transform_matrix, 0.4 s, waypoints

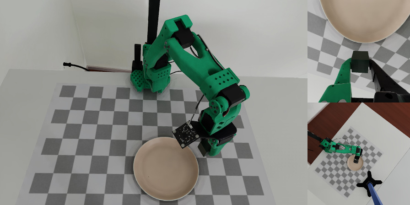R 200 127 51, 0 1 -100, -89 -45 0, 24. Camera 415 -10 469, -61 4 -79, -3 100 7
matrix: 0.446 -0.895 0.001 0.200 -0.895 -0.446 0.008 0.127 -0.007 -0.004 -1.000 0.051; gripper: 0.024

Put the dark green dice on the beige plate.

matrix: 0.284 -0.959 -0.002 0.215 -0.959 -0.284 0.007 0.083 -0.007 0.000 -1.000 0.054; gripper: 0.000
